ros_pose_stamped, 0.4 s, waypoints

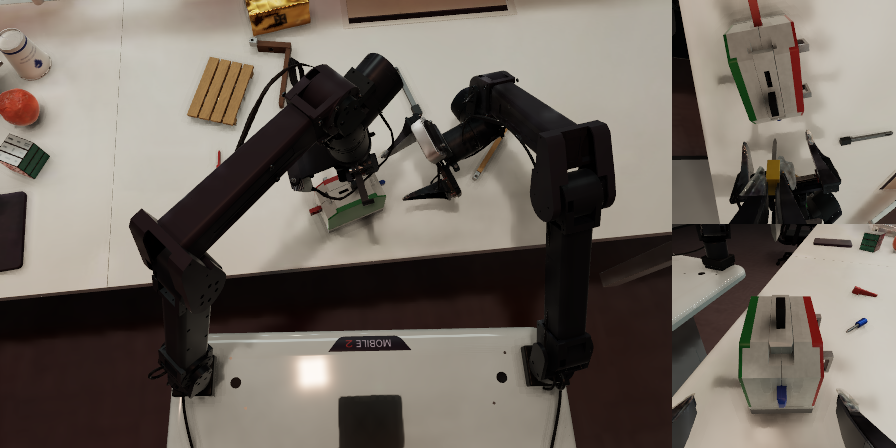R 337 -65 89, -36 88 -32, 93 38 0, 86. L 308 13 199, 15 -17 -97, 97 22 11, 7. Camera -36 55 902, 33 0 -95, -3 -100 -1
right_pose: {position: {x: 0.3371, y: -0.0651, z: 0.0889}, orientation: {x: -0.453, y: -0.673, z: -0.327, w: 0.485}}
right_gripper: {position: 0.0863}
left_pose: {position: {x: 0.3078, y: 0.0133, z: 0.1993}, orientation: {x: 0.624, y: 0.773, z: -0.019, w: 0.113}}
left_gripper: {position: 0.0073}

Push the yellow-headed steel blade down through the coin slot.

right_pose: {position: {x: 0.3365, y: -0.0645, z: 0.0892}, orientation: {x: -0.452, y: -0.673, z: -0.327, w: 0.485}}
right_gripper: {position: 0.0875}
left_pose: {position: {x: 0.3100, y: 0.0322, z: 0.1754}, orientation: {x: 0.559, y: 0.818, z: -0.072, w: 0.118}}
left_gripper: {position: 0.0000}
